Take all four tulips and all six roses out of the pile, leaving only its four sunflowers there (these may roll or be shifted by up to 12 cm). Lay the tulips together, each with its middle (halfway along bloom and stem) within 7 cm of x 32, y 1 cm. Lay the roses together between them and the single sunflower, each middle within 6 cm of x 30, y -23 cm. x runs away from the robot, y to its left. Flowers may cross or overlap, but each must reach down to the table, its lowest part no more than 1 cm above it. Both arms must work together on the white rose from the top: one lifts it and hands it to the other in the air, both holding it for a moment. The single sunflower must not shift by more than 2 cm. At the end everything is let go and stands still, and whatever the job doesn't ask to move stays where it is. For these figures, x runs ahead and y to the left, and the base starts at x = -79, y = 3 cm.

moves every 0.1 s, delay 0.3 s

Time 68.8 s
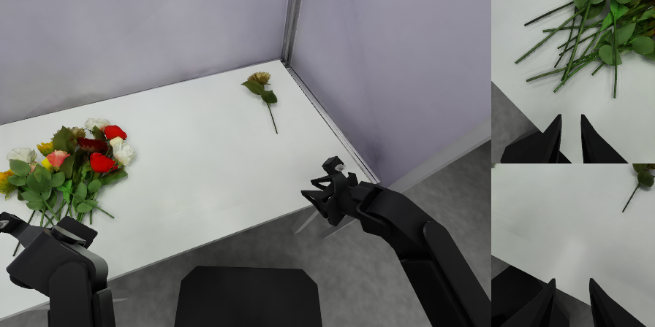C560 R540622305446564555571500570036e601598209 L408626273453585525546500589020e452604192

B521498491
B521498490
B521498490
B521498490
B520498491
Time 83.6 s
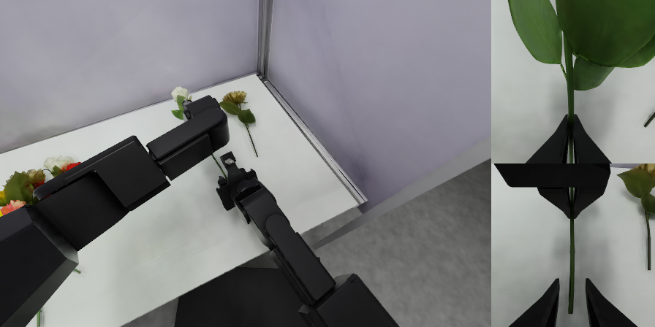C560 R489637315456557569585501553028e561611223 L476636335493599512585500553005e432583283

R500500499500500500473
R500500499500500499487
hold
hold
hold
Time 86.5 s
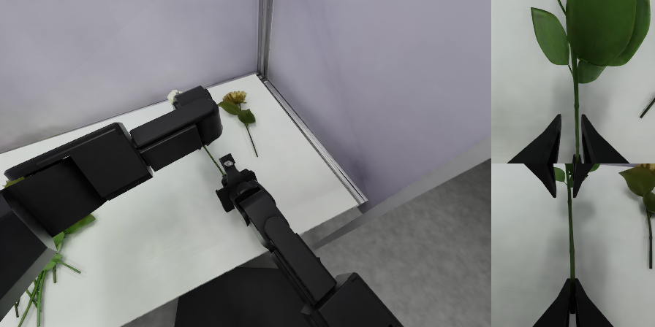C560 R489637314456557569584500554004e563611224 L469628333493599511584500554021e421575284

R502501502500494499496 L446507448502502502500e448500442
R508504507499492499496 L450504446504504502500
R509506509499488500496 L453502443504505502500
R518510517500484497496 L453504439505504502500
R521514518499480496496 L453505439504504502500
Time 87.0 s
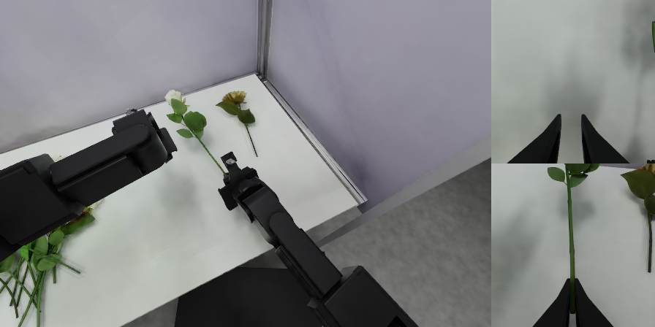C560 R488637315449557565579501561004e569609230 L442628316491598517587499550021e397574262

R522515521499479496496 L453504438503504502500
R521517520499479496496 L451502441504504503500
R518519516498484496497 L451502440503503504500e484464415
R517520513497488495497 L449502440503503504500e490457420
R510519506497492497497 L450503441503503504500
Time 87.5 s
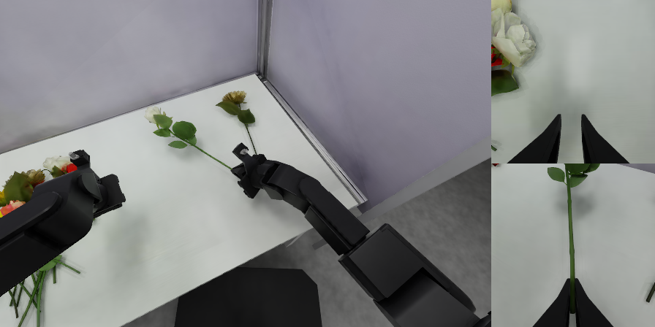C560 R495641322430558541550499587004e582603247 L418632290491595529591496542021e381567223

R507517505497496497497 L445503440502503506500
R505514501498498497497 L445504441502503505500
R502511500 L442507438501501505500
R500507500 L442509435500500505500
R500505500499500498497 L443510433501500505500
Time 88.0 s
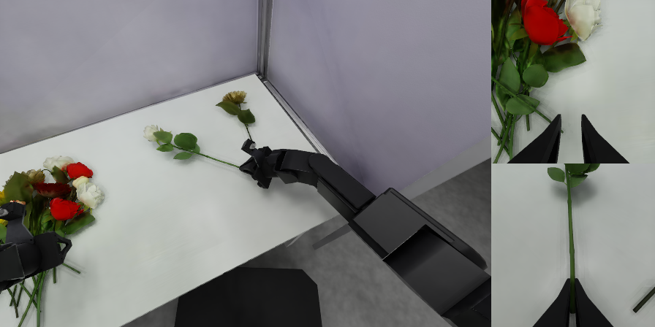C560 R500648326428563529537500593004e586597259 L396632265491591541595495532021e377547189

R499502500 L447512436500500505500e518481466
R497499501 L449513441499499505500e517491472
R497499500 L459515453500497504500
R496499500 L467517459497499505500
R496499500 L482516473497500503500
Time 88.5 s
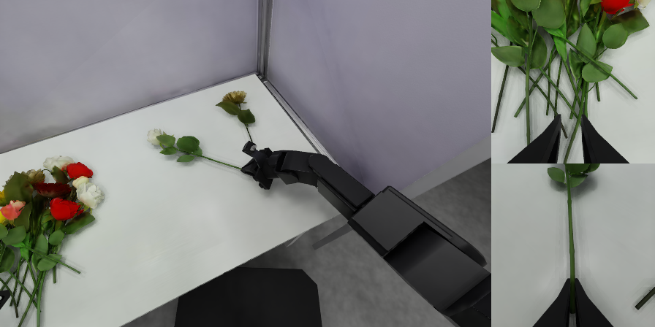C560 R501649326429564528537500593004e586596259 L373635242491586550596495526021e380532174

R498500500 L492517481497500501500e507512494
L498513490e508513493
R498499500 L498508496
R498498500 L499505494
R498498500 L501504495
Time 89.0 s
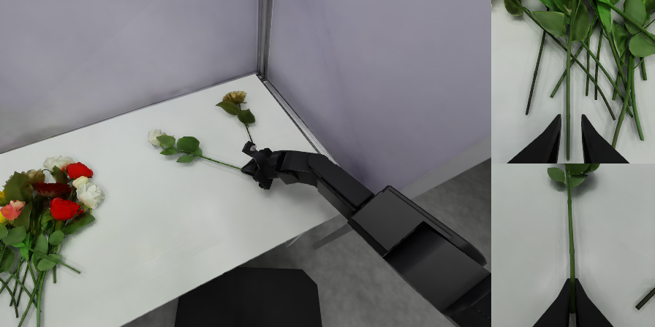C560 R501650326429564528537500593004e586596260 L364642233488586550597499526021e383534171

R498498499 L501503495
R498498499 L501502495
R498498499 L501502495
R498498499 L501502495
R498499499 L501502495
L501501497
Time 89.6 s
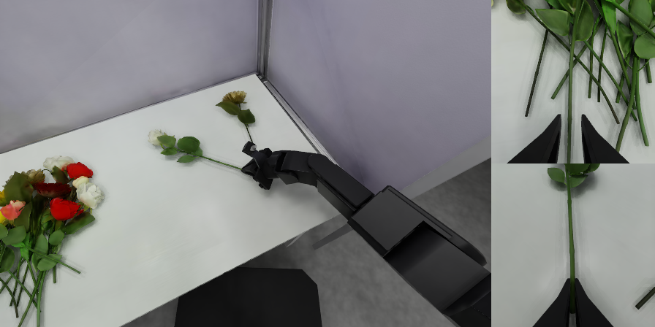C560 R501650326429564528537500593004e586596260 L363642233487586550597500526021e384536170

hold
hold
hold
L500501500
L501503500
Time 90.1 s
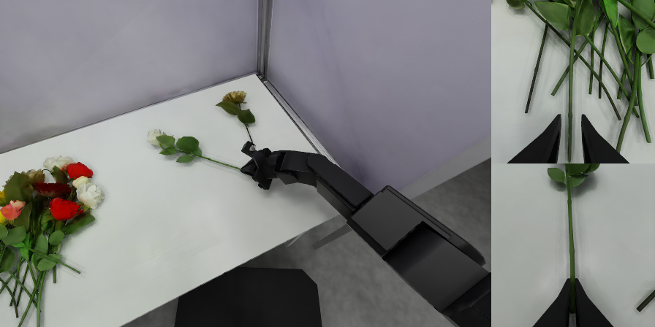C560 R501650326429564528537500593004e586596260 L363643232487586549597500526021e384537170

L500506501
L500508501
L499511501
L499512500
L498512499
L498511499
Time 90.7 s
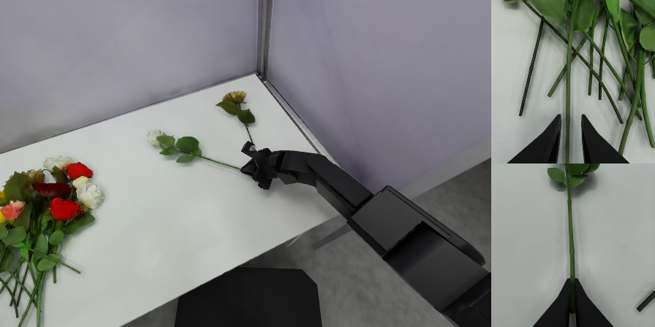C560 R501650326429564528537500593004e586596260 L364647233487586549597500526021e384539171

L498508499
L498505499
L498502499
L498501499
hold
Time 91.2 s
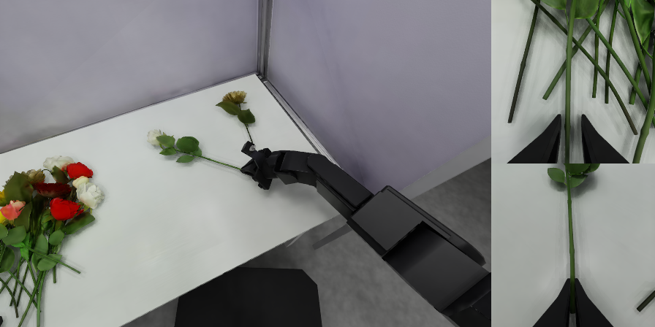C560 R501650326429564528537500593004e586596260 L364652233487586549597500526021e384544172

hold
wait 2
R500499500500500500514 L499500499500500500479
R500499500500500500513 L499500499500500500479
R500499500500500500510 L499500499499500500492
hold
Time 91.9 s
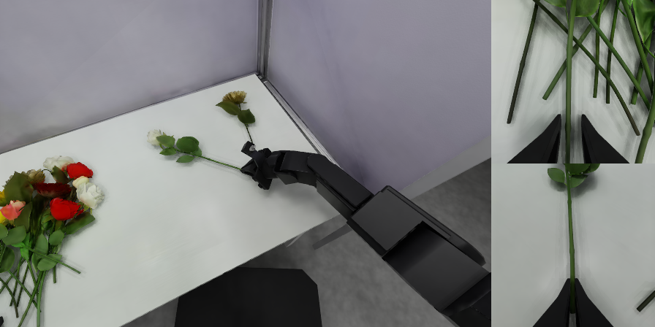C560 R501650326429564528537500593006e586596260 L363652233487586549597500526009e384544172

hold
hold
L500496499500500501496
L500492500501500501496
R502496500 L502482500504500501496
R503493500 L501474499506500501496
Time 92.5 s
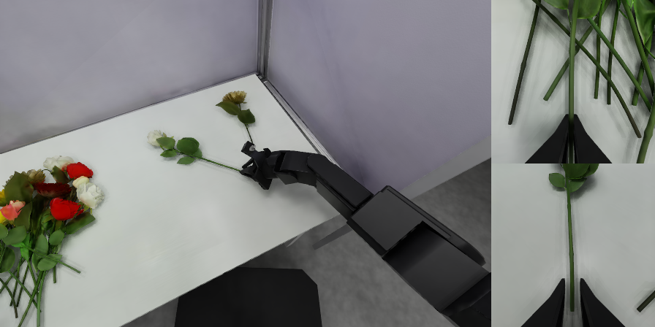C560 R501650326429564528537500593016e586596260 L363652233487586549597500526005e384543172

R505483500 L502470498506500501496
R509476500 L502470500506500502496
R517473497501502501500 L503475502505500501496
R527474495501505500500 L503481501504500500496
R540475484501510500500 L501488501e508496491
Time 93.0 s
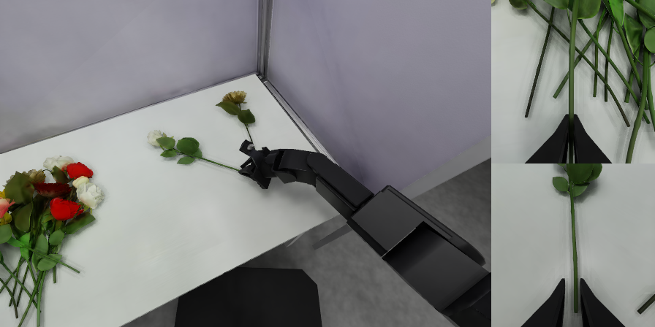C560 R499645325428564527535500594016e588596257 L362643233484582555596501527005e386539168

R547472476501513501500 L501492499e508499491
R556471466501515500500 L501495500
R559469465502517500500 L500494503
R555466466503516501500 L499494504
R552467467502515500500 L500494504
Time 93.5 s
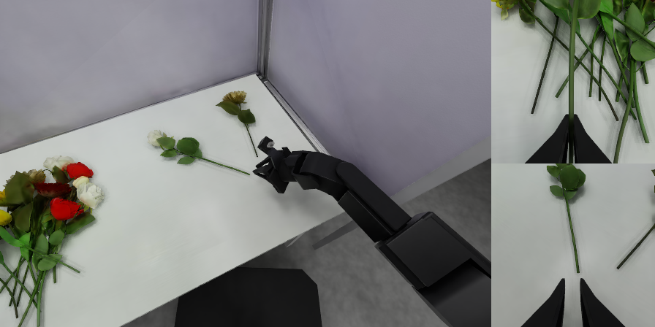C560 R516634316435566539552501585016e599597241 L363640231483580557596500527005e388537164

R539474477502511500500 L501495503
R527480484502507500500 L501496502
R515489494501504500500 L500498501e504502496
R509494497 Le504502496
R508497501 L499499498
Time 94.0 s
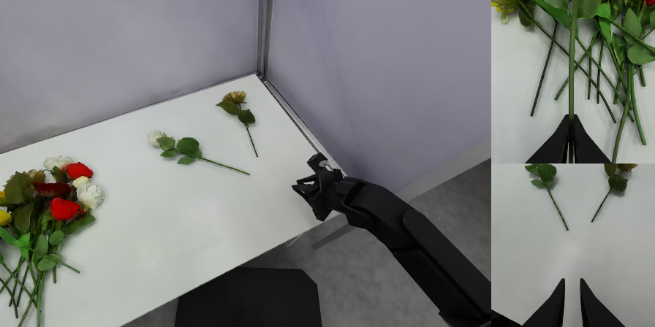C560 R535623301445564554571501571016e611594217 L363639233484579558596500527005e388537164

R508498501
R508498501
R508498501
R506498500
R503499499
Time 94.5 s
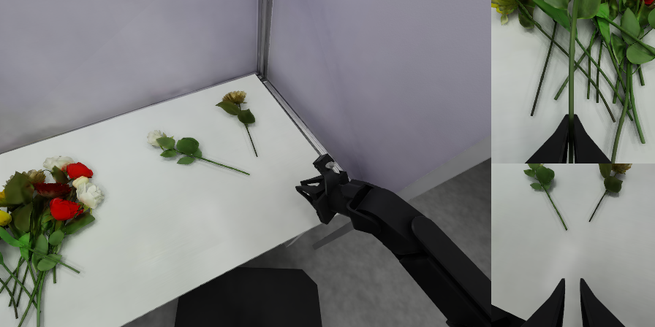C560 R536622301445564555571501570016e612593215 L363639232484580558596500526005e389537163

hold
hold
hold
hold
hold
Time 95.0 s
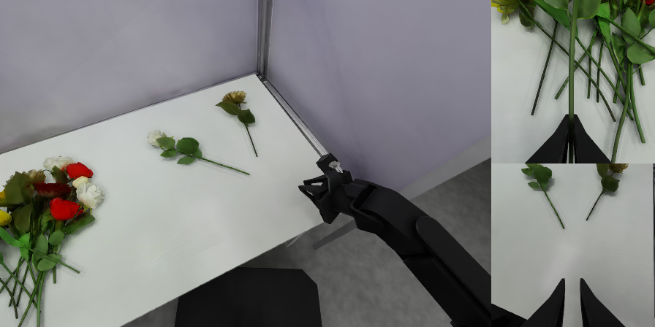C560 R537622301446564555572500570016e613592214 L363639232484580558596500527005e389538163

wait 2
L504499504
L509499508499501500496
L522498520499503500496
L533497530500505499496
L549496543500507497496
L555496548499507498496
L562494556501508497496e502532512
L564493558501508497496e502538518
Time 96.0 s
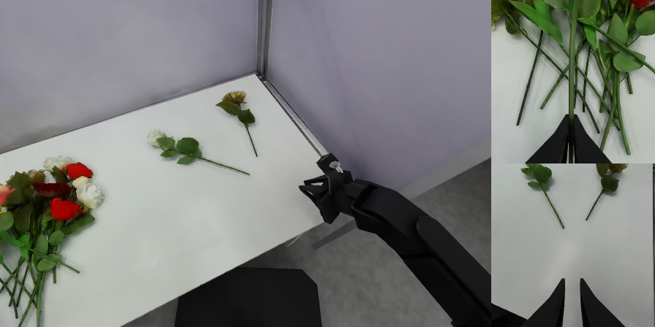C560 R537622301446564555572500570016e613592214 L371639240483582554597503525005e390543165

L564493557501507497496
L565494554500508497496
L563493555500508498496
L562493554500508498496
L563493553500508497496
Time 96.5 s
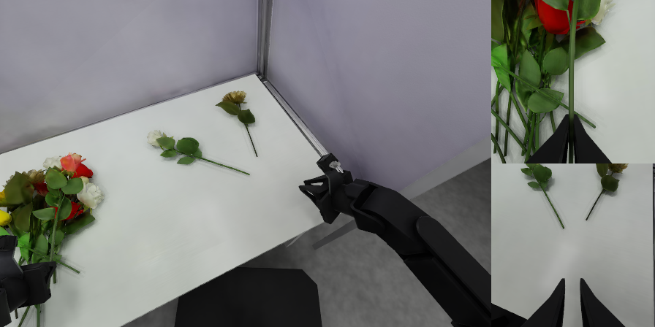C560 R537622301446564555572500570016e613592214 L399639265489585552599503516005e391561176

L562494551499507497496
L561495551499507498496
L560496551499507498496e527543555
L558498549498507498496e531538556
L555502547497506498496
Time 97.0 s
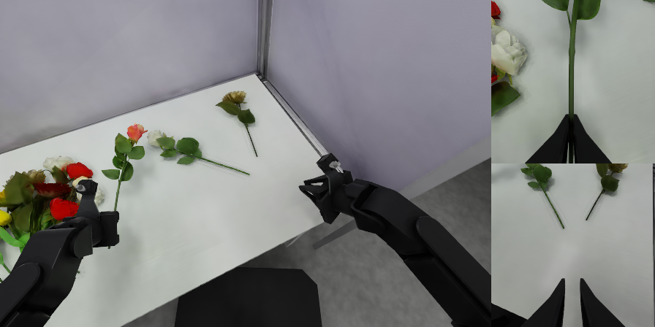C560 R537622301446564555572500570016e613592214 L429636290495587549600503505005e397583199

L549506542497505499496
L543509538496505500496
L533517526493504500496
L524520521494502501496
L512524510494501502496
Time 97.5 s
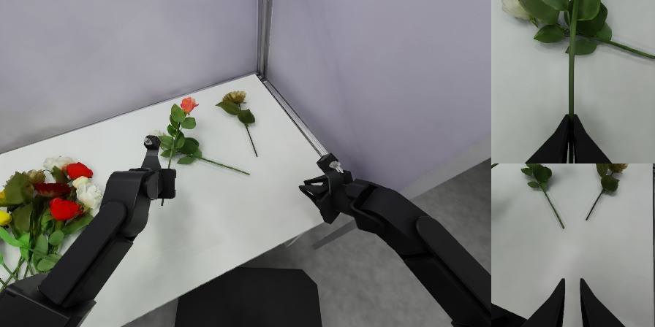C560 R537622301446564555572500570016e613592214 L456635313503589546600499495005e411599225

L508526503494501501496
L502522499495500501496
L502517498496500500496
L503510498
L503507498
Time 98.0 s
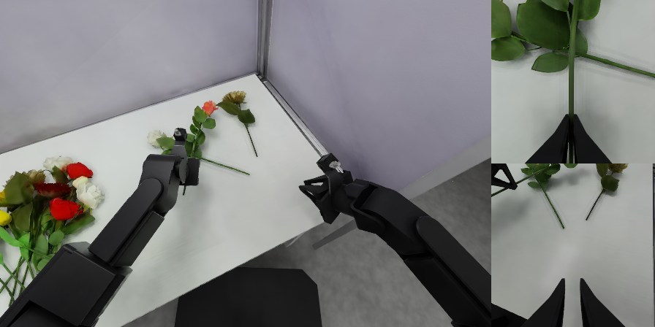C560 R537622301446564555572500570016e613592214 L462644319502592539600500494005e419602235

L503504498
L503503498
L503502498
L503502498
L503503498
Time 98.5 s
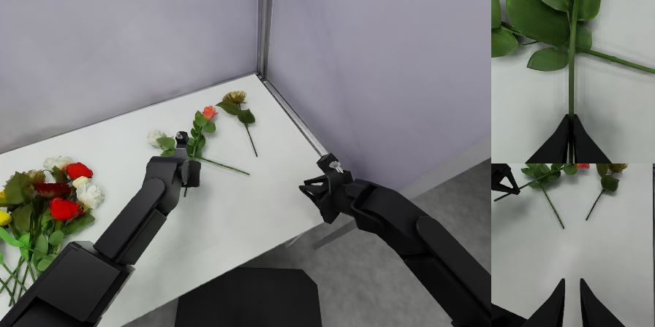C560 R537622301446564555572500570016e613592214 L462646319502593538600500494005e420603236

L502502499
hold
hold
hold
hold
L500499500500500500514
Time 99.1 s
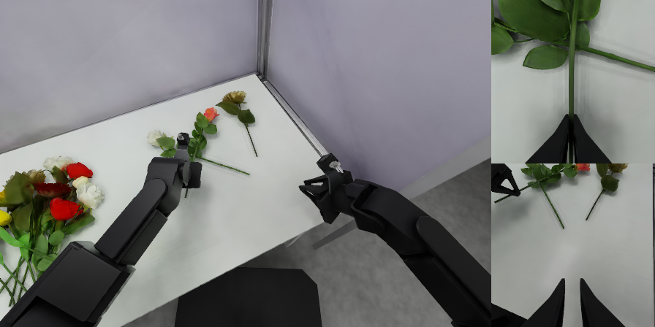C560 R537622301446564555572500570016e613592214 L463647319503593537600500493005e420603236

L500499500500500500509
L500499500500500500506
hold
hold
hold
L500497499
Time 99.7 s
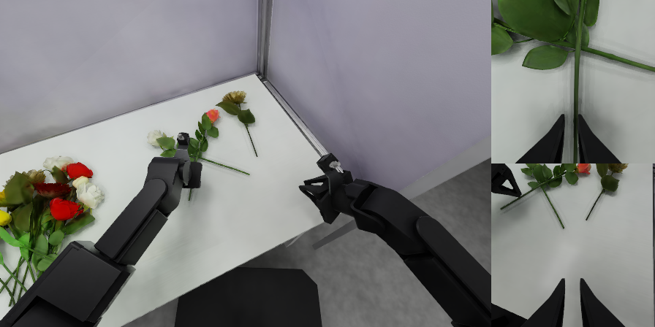C560 R537622301446564555572500570016e613592214 L463647319503593537600500493014e420603236

L500494499
L500488499
L499483499
L493476495502497501500
L485474491503494502500
L474479478504489502506
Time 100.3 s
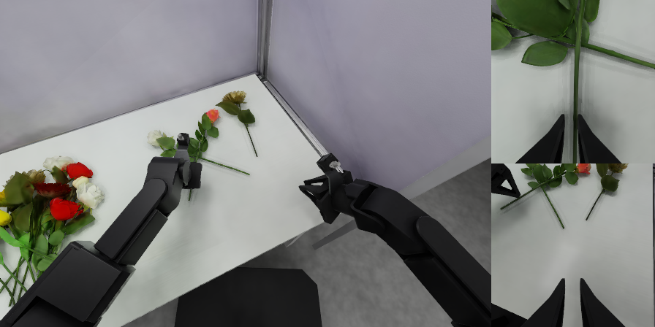C560 R537622301446564555572500570016e613592214 L464646317504594535600499493014e420603235

L459486466503484503505
L447496449500479503500e479491449
L441495447502475504500e481489444
L438494445503474505500
L439495444503474503500
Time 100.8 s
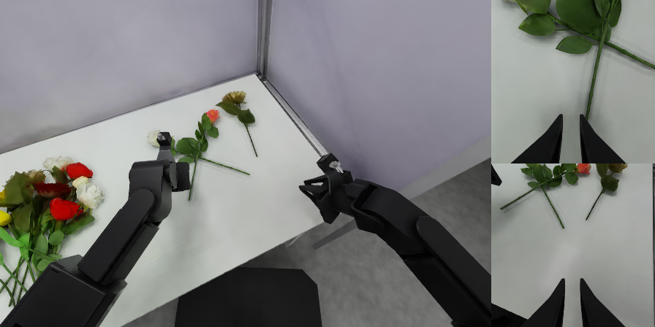C560 R537622301446564555572500570016e613592214 L452638307494592538598499518017e418602224

L439495444502474504500
L439494444502473503500
L441494446503473503500
L442495444502473503500
L453499450501476502500
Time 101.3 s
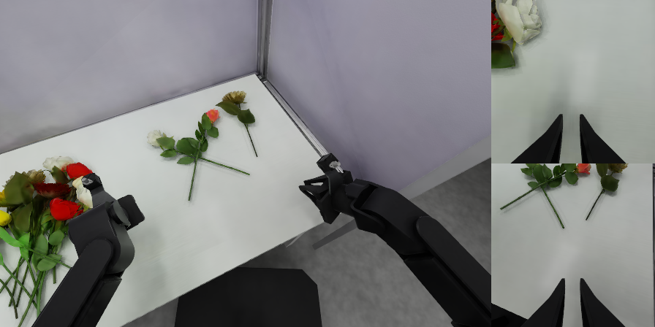C560 R537622301446564555572500570016e613592214 L422637283472590534578501562017e414597199

L458502455501479502500
L469507467501485501500
L475511472499488502500
L487515482498493501500
L493516487498497501500
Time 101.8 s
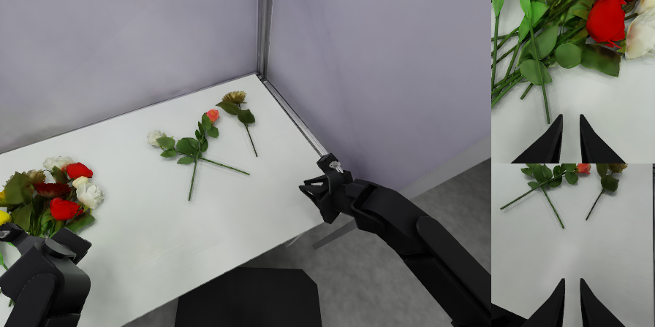C560 R537622301446564555572500570016e613592214 L399636264457587526549498587017e418593182

L497511491
L496507491
L496503494
L496501493
L497500494
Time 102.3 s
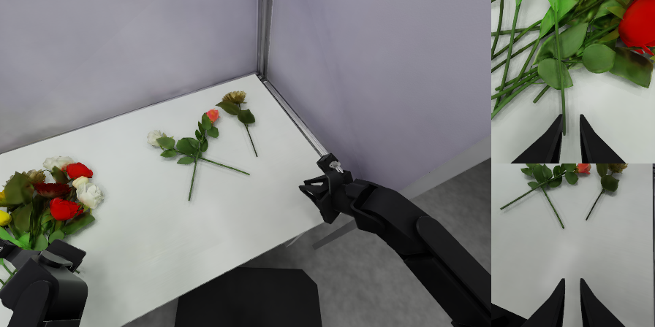C560 R537622301446564555572500570016e613592214 L397642262456586524545498589017e423594179

L497499494
L497499495
L496499495
L497499495
L498500495
L499500496
L499499497
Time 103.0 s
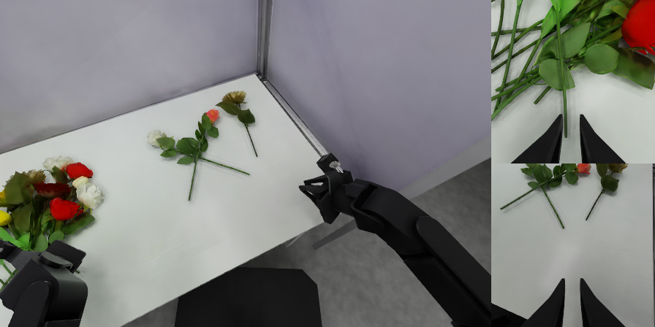C560 R537622301446564555572500570016e613592214 L396643261455586523544499590017e423594179

hold
hold
hold
hold
L500501501
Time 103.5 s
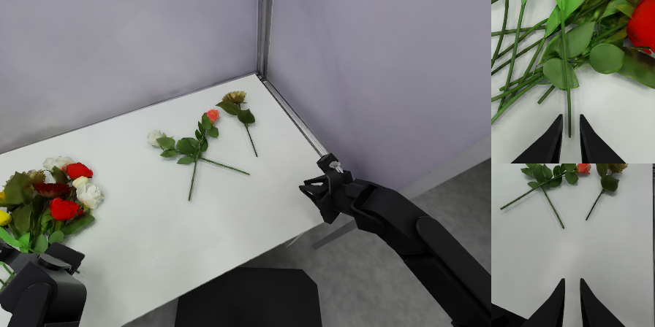C560 R537622301446564555572500570016e613592214 L396643260455587522544500590017e424593178

L500503501
L501508500500499500500
L503512500
L504515501500498498500
L503514502
L501511504
L502509506
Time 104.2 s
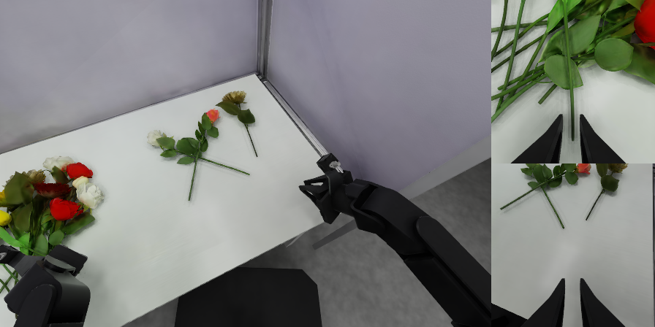C560 R537622301446564555572500570016e613592214 L396647258454586521543501590017e425594178

L501505507
L501503507
L501500507
L501499508
L502498508502499499482
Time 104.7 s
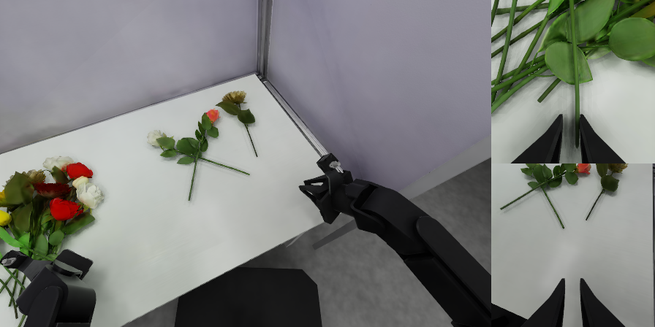C560 R537622301446564555572500570016e613592214 L396651257454587520543502590017e428595178

L502499508502500499482
L502498509502500499495
L500498506
L500499504
hold
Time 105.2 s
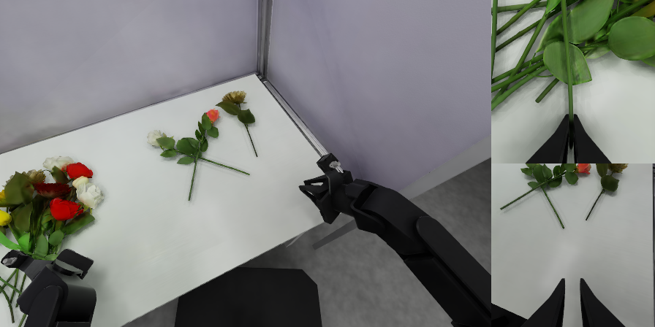C560 R537622301446564555572500570016e613592214 L396651258455587521543500590004e428595178

L500496500500500501496
L500492500
L500482502502501504496
L499474502503501507496
L502470502503502506496
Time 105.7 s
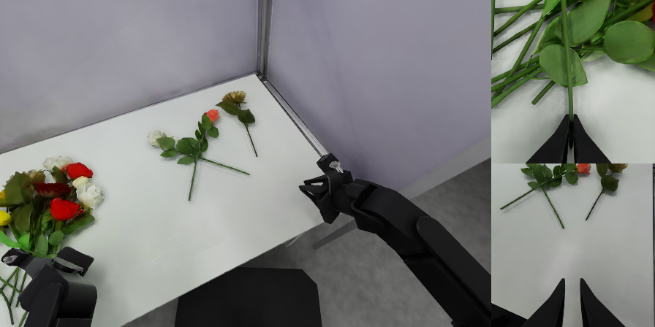C560 R537622301446564555572500570016e613592214 L396651258455587520541501591004e428595179

L503471499502502506496
L502478497501502505496
L502485498501502503496
L500491497500502503496
L500494496
